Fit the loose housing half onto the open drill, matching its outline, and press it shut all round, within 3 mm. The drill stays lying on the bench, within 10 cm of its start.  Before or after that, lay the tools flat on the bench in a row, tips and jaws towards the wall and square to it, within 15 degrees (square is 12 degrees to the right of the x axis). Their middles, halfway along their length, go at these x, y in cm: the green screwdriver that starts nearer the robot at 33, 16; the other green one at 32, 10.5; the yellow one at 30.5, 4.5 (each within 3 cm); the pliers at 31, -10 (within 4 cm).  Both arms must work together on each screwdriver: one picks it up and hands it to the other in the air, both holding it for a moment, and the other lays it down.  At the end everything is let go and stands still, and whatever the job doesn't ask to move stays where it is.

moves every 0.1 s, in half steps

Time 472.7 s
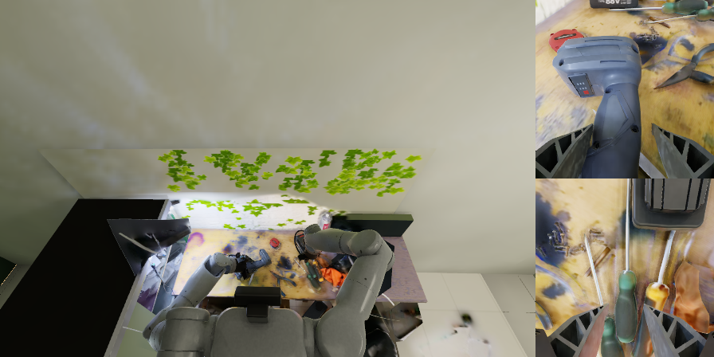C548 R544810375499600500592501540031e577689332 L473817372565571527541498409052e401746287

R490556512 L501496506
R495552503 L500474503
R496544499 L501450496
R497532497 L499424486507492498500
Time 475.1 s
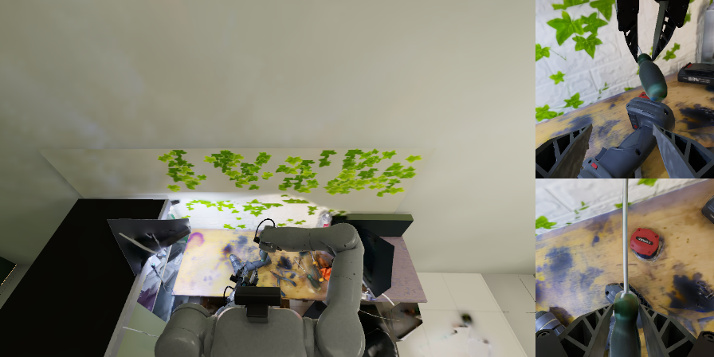C548 R487788386493594533594517471022e558692341 L470794363526528592592523467053e416745241

R426490499507518508490
R460494499505510504490
R483498496e496518499
Re505516497
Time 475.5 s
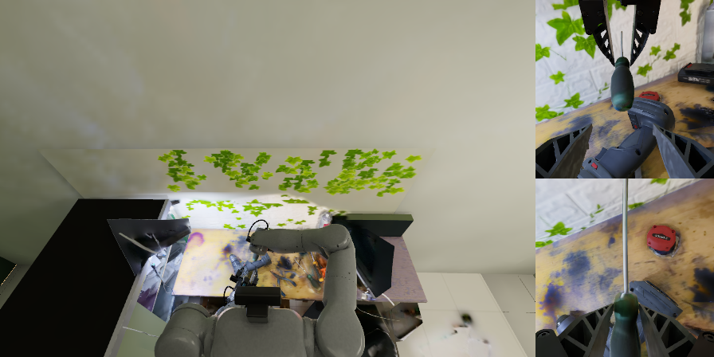C548 R480787387494593537592520465022e553695342 L470794363526528592592523467053e416745241

hold
hold
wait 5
L508496519497498500500
L517492539493498502500
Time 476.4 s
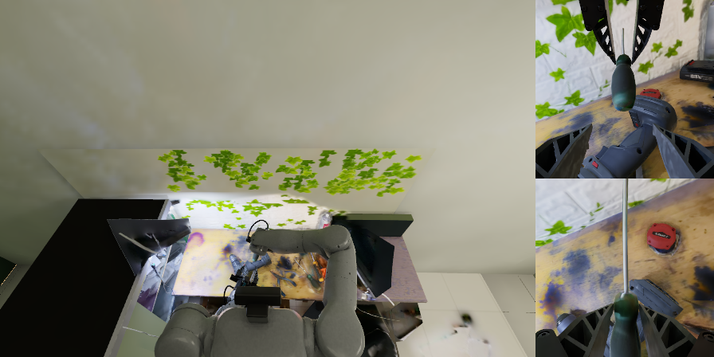C548 R480787386493593537591520465022e553696342 L471795365525531592592523467053e417746242

L524482550495498503500
L525480549496498502500
L521484538497498500500
L516488528497500500500
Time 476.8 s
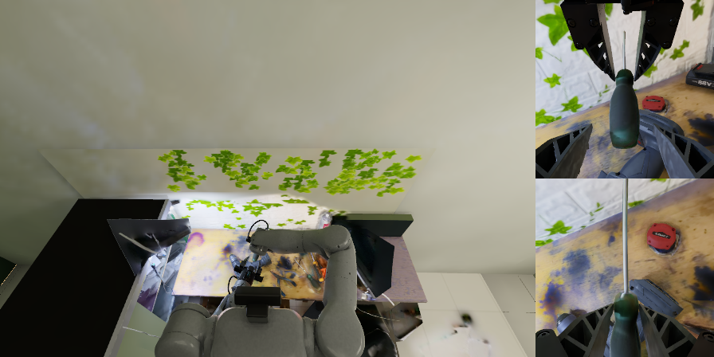C548 R480787386493593537592520465022e553696342 L474792373523535591592523468053e421750248

L509494515499500502460
L505494507500500500460
L504498501500500500460
L503498503500500500473
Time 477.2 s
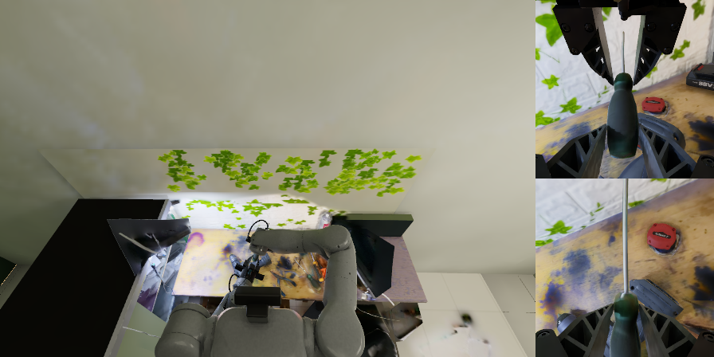C548 R480787386493593537592520465022e554696342 L475792374522535591592523468028e422751249

L502498501500502500473
L502498501502502501473
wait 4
R500500500500500500526
R500500500500500500526
R500500500500500500522
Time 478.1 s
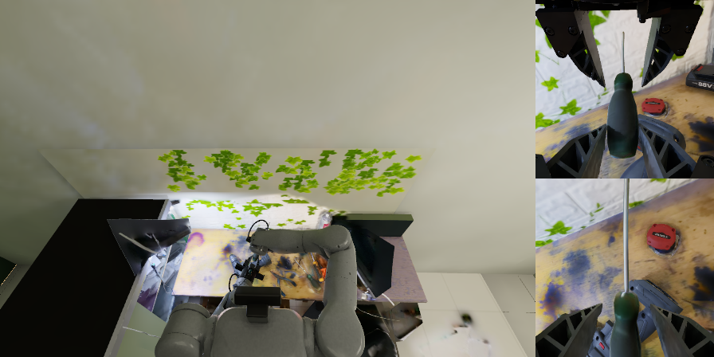C548 R480787386493593537591520465042e554696342 L475792374523535591592524468028e422751249

R500500500500500500505
hold
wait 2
R502476494
R506454487
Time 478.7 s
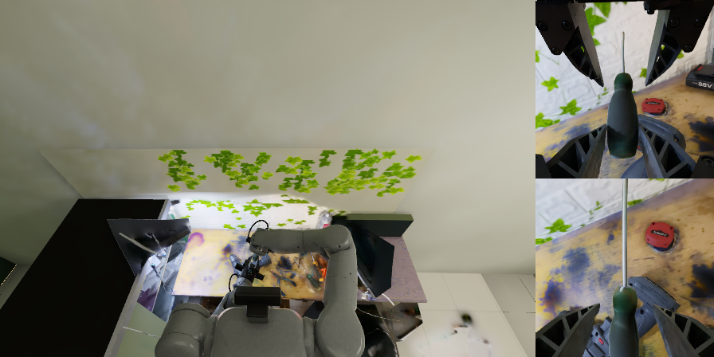C548 R481787385493593536592520465047e554695342 L475792374523535591592524468028e422751249

R536464478495486496488 L476502501497496497490
R568488470491472492488e576492476 L452502502495494496490
R598526468489466488492e585506468 L414502505493490497490
R606552465487462487500 L391502507490486497490
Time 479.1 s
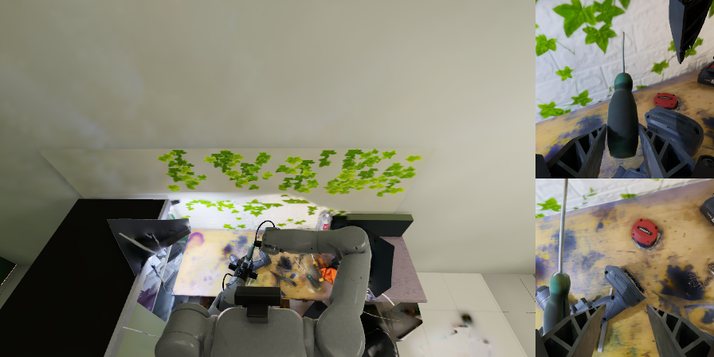C548 R490783380491595530597515482036e565693338 L467792375521537590593520470028e419749248

R611564461486460486500 L376500510490484497490
R613560462486460486500 L374500509489484494490
R614552461487460487500 L370502508488484496490
R615548459487460487500 L370500508490484497490
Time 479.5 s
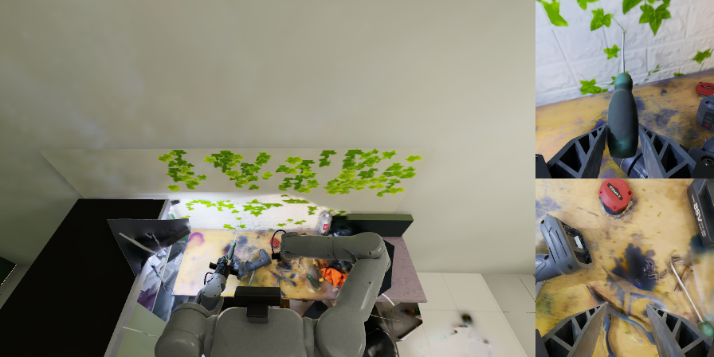C548 R514797370493598516598504517036e579691331 L440792377512545589597512480028e413746246

R616540455486458489500 L372500509490484497490
R616534455486458489500 L370502508488484496490
R613530455486460489500 L370504508488484496490
R606528457486462491500 L369504510490484497490
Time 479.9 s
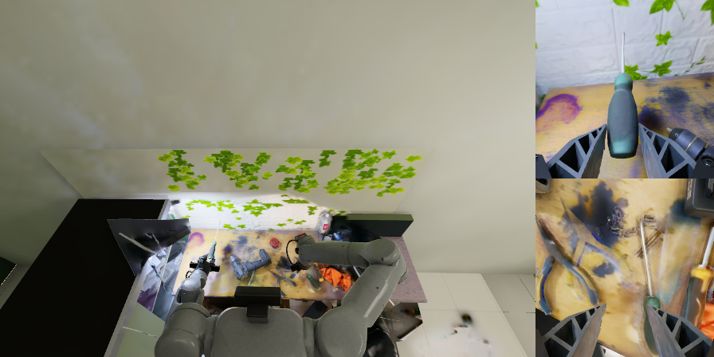C548 R535804360496600505588501548036e587690324 L415793378505552585599507490028e408744247

R586522467489472491500 L378522512490486497490
R569518476492480494500 L386538513490486497490
R534508489497490497500 L415568513493490497490
R518502497e496486505 L442586515496494499490
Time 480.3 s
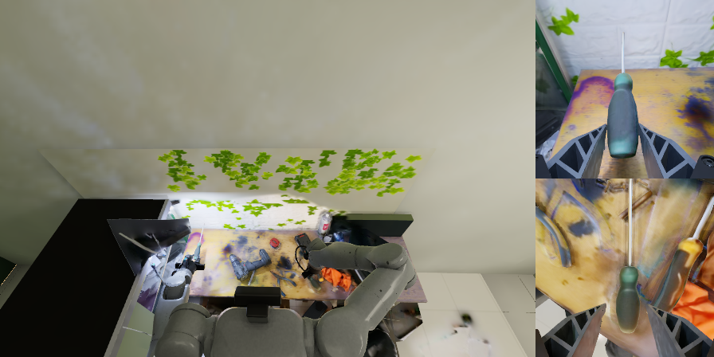C548 R545807356499600500581501558036e591689320 L397800381501556583600504496028e404744252

R504500501e490484512 L473594511
R502498504 L491586511
R499498504 L501564508
L502548504
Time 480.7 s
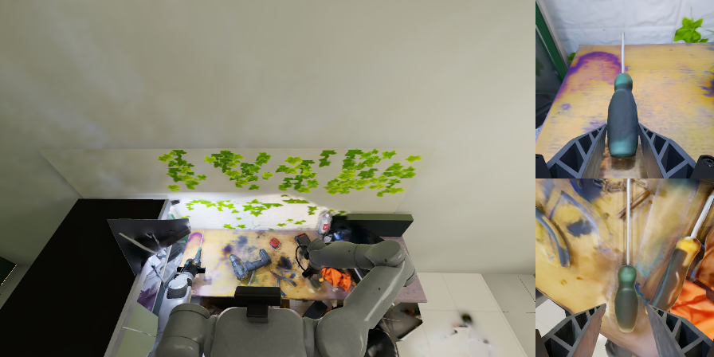C548 R546806356499600500582501558036e590687321 L393818382500557582600504497028e406747259

L502530504
L500524503
Re490488510 L500512503
Re491488508 L502504501
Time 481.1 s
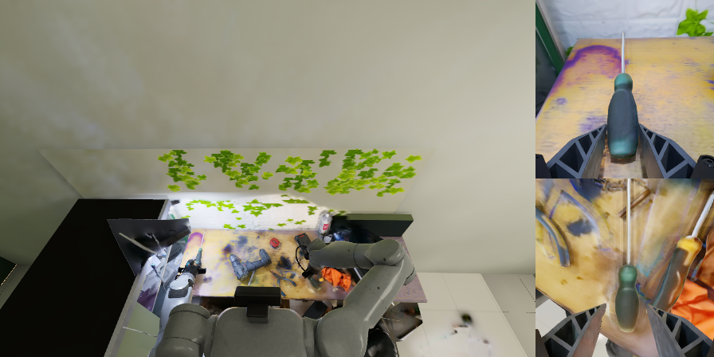C548 R546807356499600500582501558036e589686322 L393821383500557582600504498028e406748262

L503504500
L503504500
L501502498
L503502497
L501502498
hold
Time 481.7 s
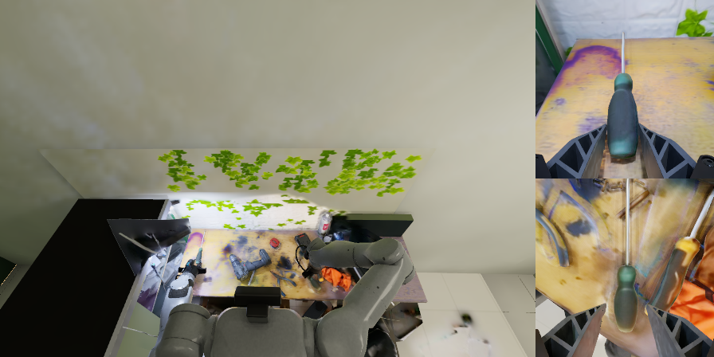C548 R546806356500600500581500558036e589686323 L393821383500557582600504498028e407749262

hold
hold
R497518503 L501502498500498500514
R495536509 L501502498500498500513
R495550506 L501502498500500500511
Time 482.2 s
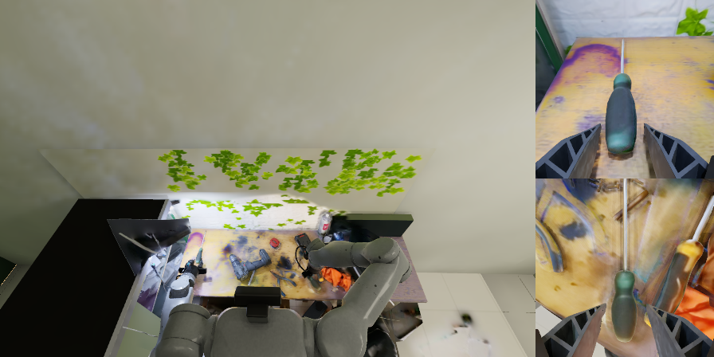C548 R545811358499600500582500558036e587688324 L394822383499557582600504498038e407749261

R493556505
R496550499 L498474493
R495542496 L497448487
R497530497 L496412479
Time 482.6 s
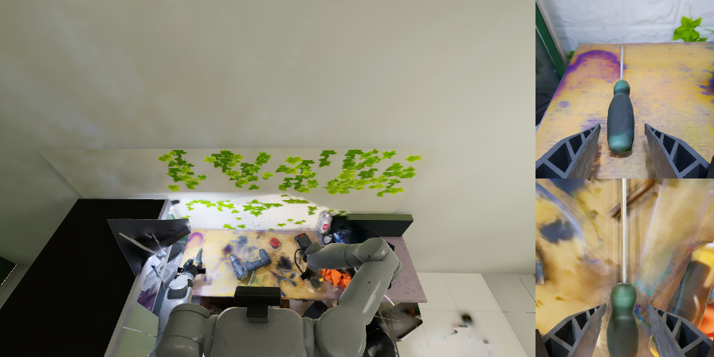C548 R545819358500600500582500558036e583693327 L394817382500557582600504498039e406747259

R497524497 L499390473
R497512500500500500464 L531390471506506502500
R497504500498498499464 L562402471511510506500
R497500500500498500475 L600452475514516509511
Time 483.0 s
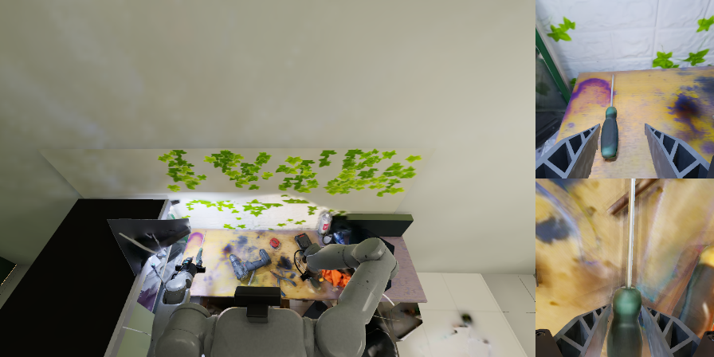C548 R545822358500600500582500558026e582695328 L400797376501555584600506495039e404742247

R497500500500500500475 L622492483517518508511
R493476497500500500475 L635516483515520504506
R486452491 L633514484516518505500
R471418492502504501490 L630508482517516508500
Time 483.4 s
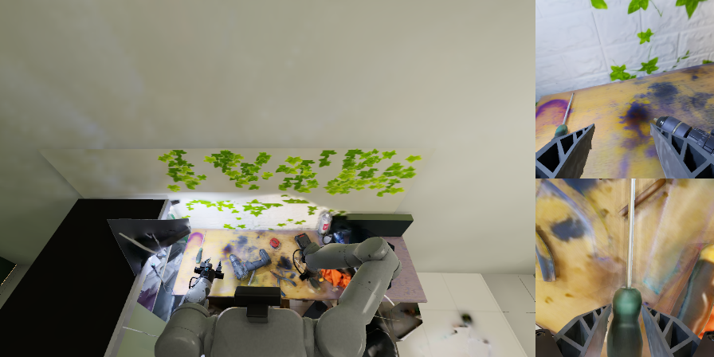C548 R543818357500600499581500558026e583693327 L424797374509544589597515483049e410742242

R460398496503508503490 L634504477515516507500
R429408517509522508490 L632496473516516505500
R407426538514536511490 L630490469518514507500
R391450548516542513490 L624488467515512507500
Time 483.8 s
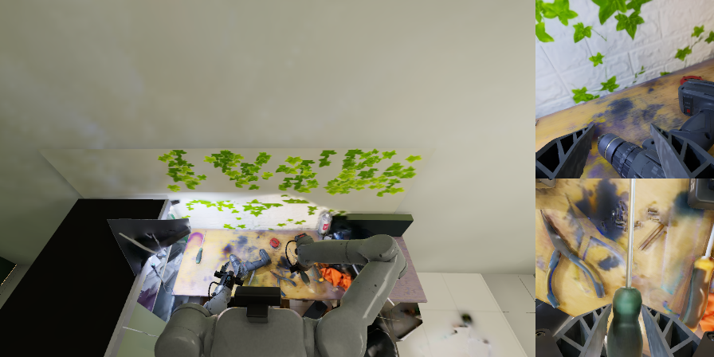C548 R529800361496600506592501539026e584686327 L452795368516533593593526475049e416744240

R386464555517546514490 L622490467513512506500
R385474553516546513490 L594490476512510504500
R384476551516546513490 L572494481509508502500
R382474551516546513490 L536494493506504499500
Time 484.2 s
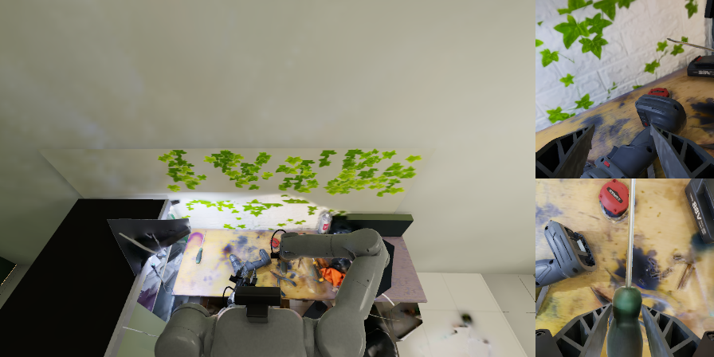C548 R507794372492598521600507504026e574689334 L469794363522527594590531470049e421745239

R383474549514548514490 L514496499
R386476549514546514490 L500496503
R390478544513542513490 L499496504
R410484532510532510490 L499496504
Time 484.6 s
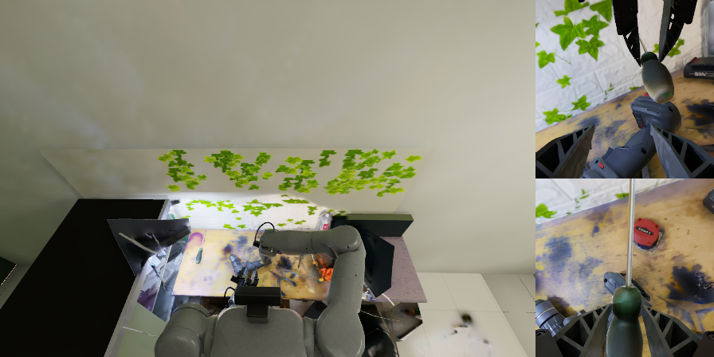C548 R489789382493594532595516475026e561694340 L470794363522526594590531470049e421745239

R427486523508524506490e447538511 L499496504
R463494511503512503490e472528503
R480500499
hold
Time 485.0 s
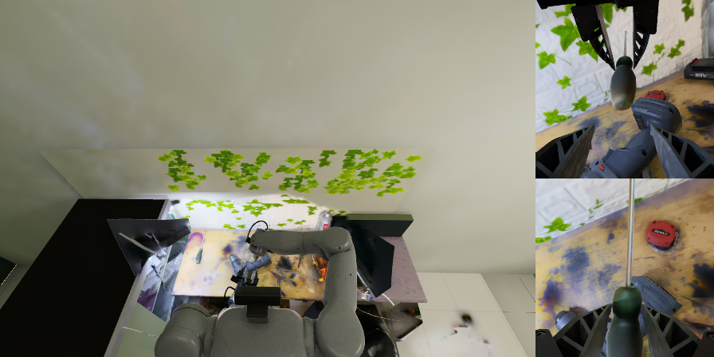C548 R480788385494593536592520465026e554698341 L470794363522526594590531470049e421746239

hold
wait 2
L508498522502502501500
L517494542502504501500
L523492552503504500500
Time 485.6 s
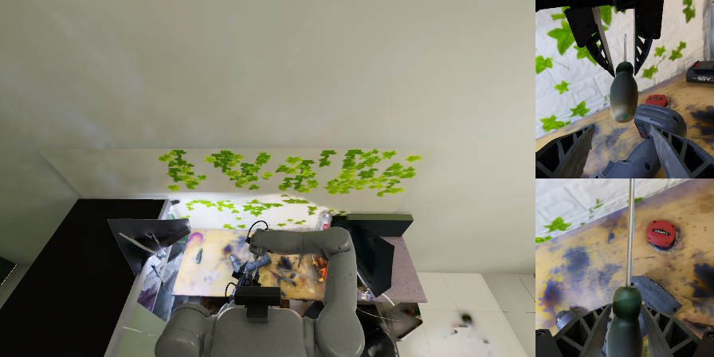C548 R480788385493593536592520465026e554698341 L472793368523525594590531469049e422748243

L522492549503506500500
L518496538
L512496530
L507500513500502500460
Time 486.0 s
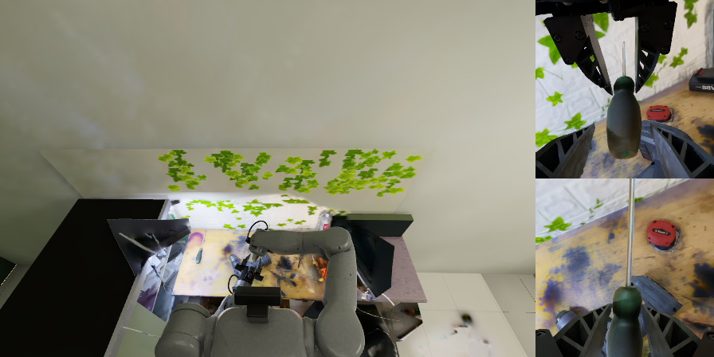C548 R480788385493593536592520465026e554698341 L475792376525524594589532468043e424751248

L505500504500502500460
L501502498500500500463
L501502498500500500470
L501504498499500502470
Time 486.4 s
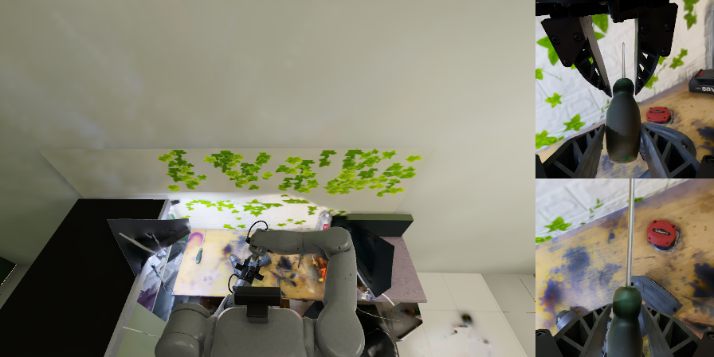C548 R480788385493593536592520465026e554698341 L475792376526524594589531468031e424751249

L501502498499500502470
hold
hold
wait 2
R500500500500500500523
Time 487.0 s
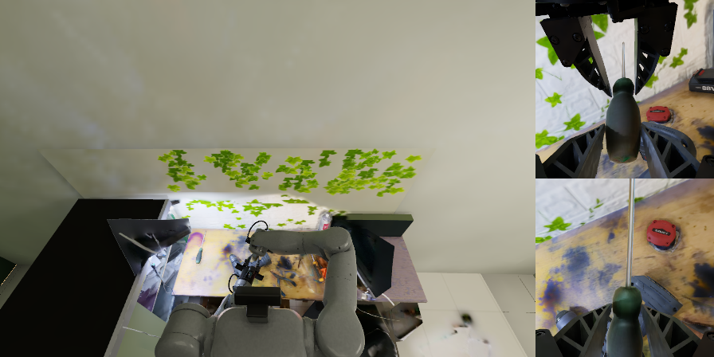C548 R480788385493593536592520465026e554698341 L475792376525524594589532468031e424751249

R500500500500500500523
R500500500500500500519
hold
hold
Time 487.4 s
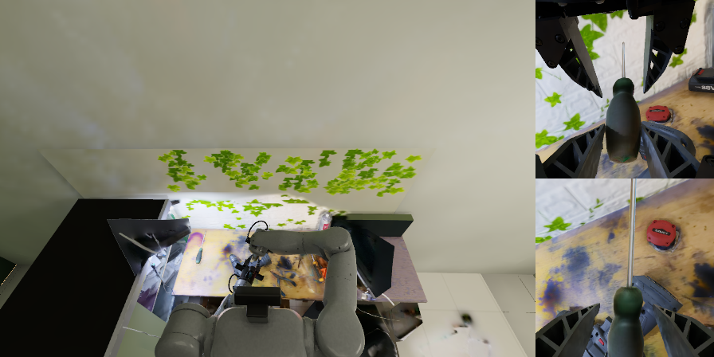C548 R480788385493593536592520465047e554698341 L475792376525524594589532467031e424751249

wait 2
R502480494
R504458488
R537464483496496489492 L476500501497498497490
R566484482492492478492e528484494 L452502502494494498490
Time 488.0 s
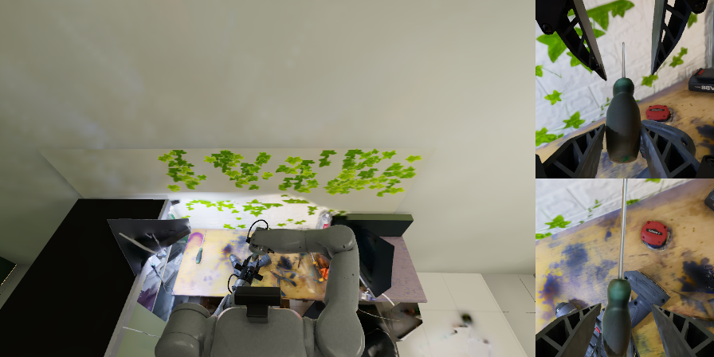C548 R484782382497594533594514468043e556695341 L473792376525525593590530468031e423751248

R591522483490488468495e523498493 L413500506491488498490
R598550484486488466500 L394500507488486496490
R609560480479486465500 L380498508487484497490
R609554480477484468500 L377498509487484497490
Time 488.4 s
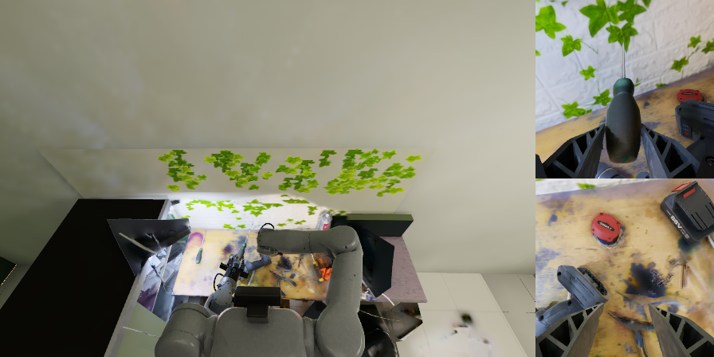C548 R500789378514596525597492477040e559695340 L455793377518532593593525473031e418748246

R613542478472484477500 L374496509487484497490
R617536473468484482500 L372498509487484497490
R620528476468486489500 L373496508487484497490
R619526473468486495500 L373496508487482497490
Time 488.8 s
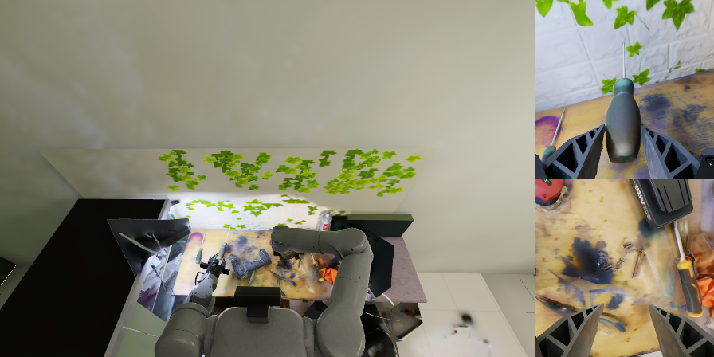C548 R524798372524597503597476497040e568694337 L428793378508543590597518483031e412745245

R619524473469486503500 L374496509487482497490
R621524472472484509500 L374498509487484497490
R617522473477486512500 L372500512487484497490
R609522473477488515500 L371500514487484497490
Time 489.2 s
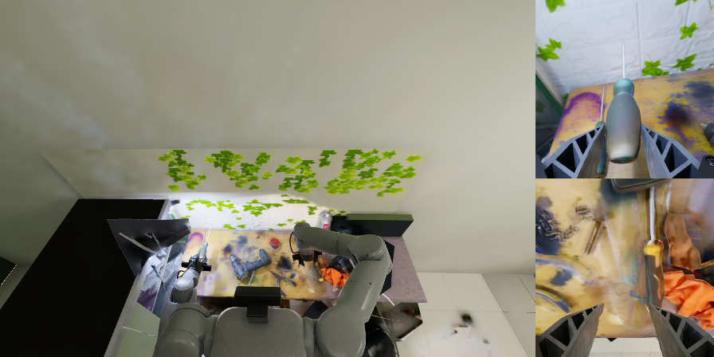C548 R544802366517598487598485515040e580694330 L404794379500552585599513492031e407744248

R589518479480492512500 L377518516488486498490
R572514481485496509500 L381532520492488501490
R537508489493498505500 L407564520496492499490
R517504495e499486502 L427584521
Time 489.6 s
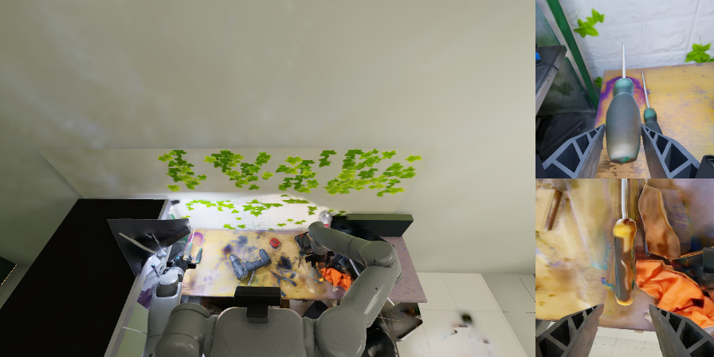C548 R555804363512597480598493520040e585695325 L383803383495556583599512497031e402744256

Re491480511 L459592513
R506498502 L475580508
L492558507
L497544503
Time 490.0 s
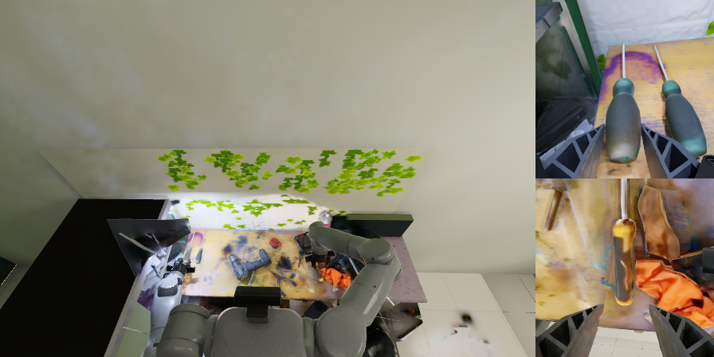C548 R556804363512597480598492520040e584692326 L379818384495557582599512498031e403747263

Re490484510 L499528504
Re487480513 L500520503
R503498503 L500510503
L502502504
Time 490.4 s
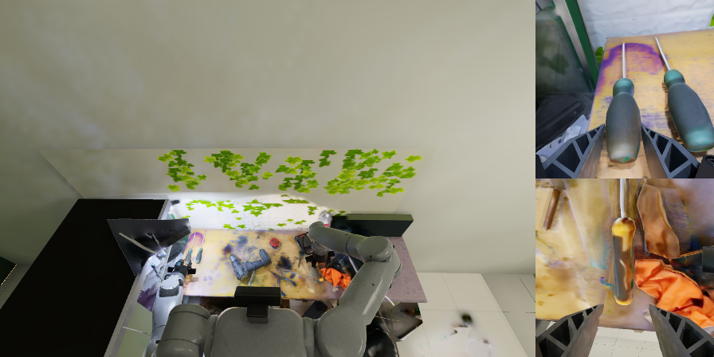C548 R556804363512597480598492520040e583690327 L378822384495557582599512498031e404748265

hold
hold
hold
hold
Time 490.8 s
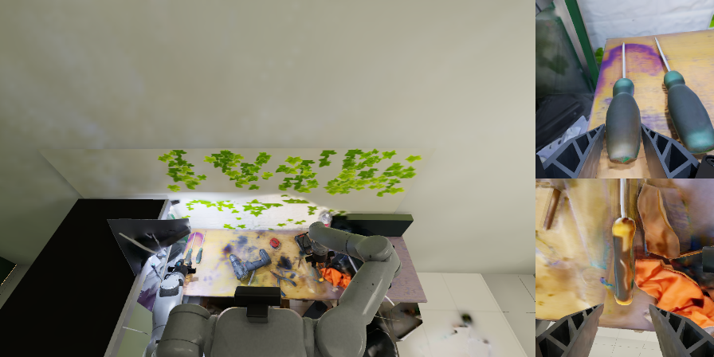C548 R556804363512597480598492520040e583690328 L379822384495557582599512498031e404748265

hold
hold
hold
R497516513505500507500 L500500500499500502514
R494532526508498512500 L500500500499500502510
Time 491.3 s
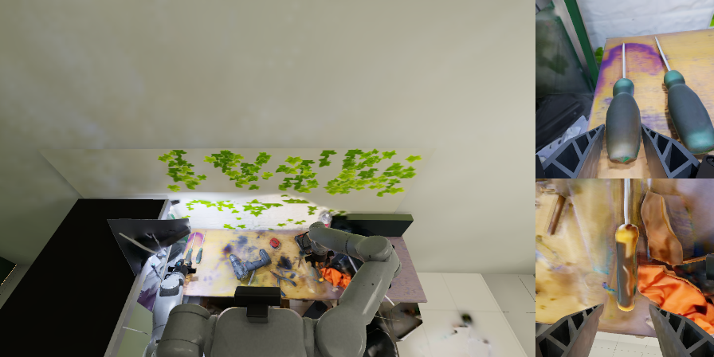C548 R555806365509598482598495521040e583691328 L379822384495557582599512498036e404748265

R499550527510498513500 L500498500500500500508
R498562524510500513500
R500558510505500507500e477522515 L499476494
R502548501e471514520 L500452490
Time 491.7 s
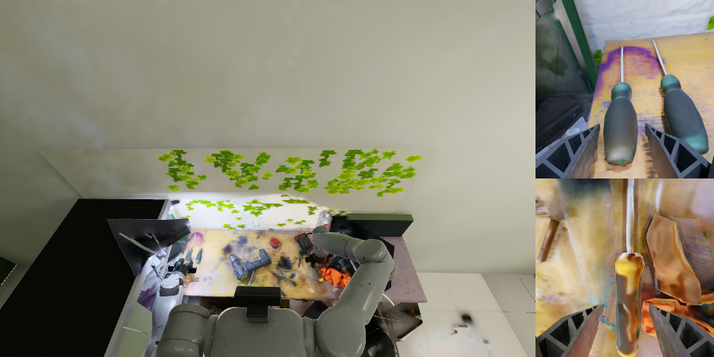C548 R554817369502599488598501521040e581697328 L379819384495557582599512498040e403747263

R503532500 L509416479
R503526503 L521396471
R503516497498500499460 L549396468502502501500
R504508498500500500460 L569406466504504501500
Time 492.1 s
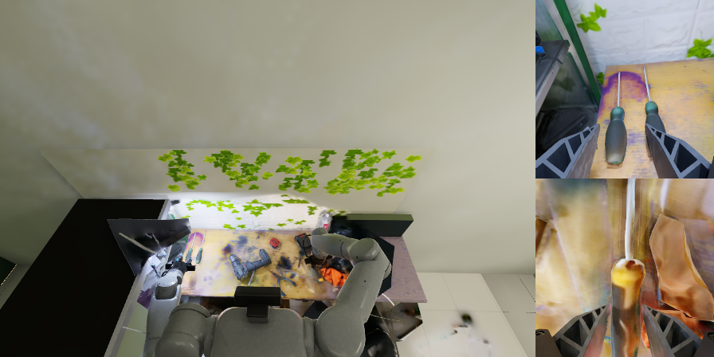C548 R555821369502599488598500521027e578699330 L386799379495556582599513497040e403743252

R503502500500500500474e490490510 L599440467507510498500
R503502500500500500474e488486511 L615466469508514499500
R499486482500500497474 L628490472511516499510
R493472464 L630498476513516497510
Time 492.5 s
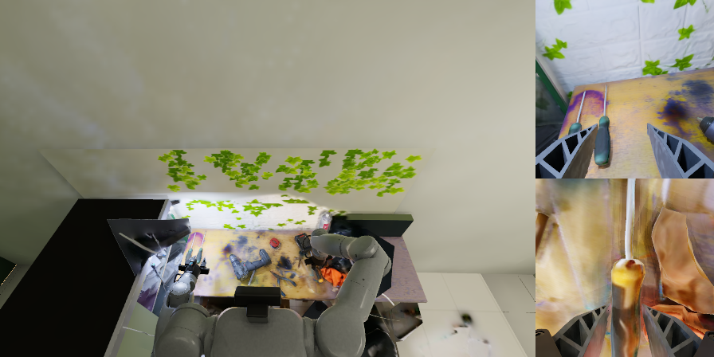C548 R554819367503599488598500521027e578695331 L408792374503549587599513489046e408741242

R480434468 L631506475511518496506
R474404484 L630504476510518498500
R447402508510508503490 L630506476510518498500
R424414521516514505490 L631504478511518496500
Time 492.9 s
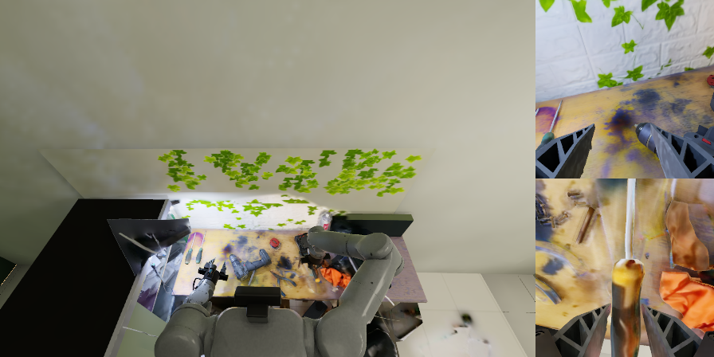C548 R546804364502600490599500516027e582686328 L434792370515542590597514478049e413742238

R399438529522520508490e485462509 L630504476511518496500
R390456537527524509490 L630504476513518497500
R384466535525524507490 L624504477510516498500
R384468535525524507490 L619504480510516498500
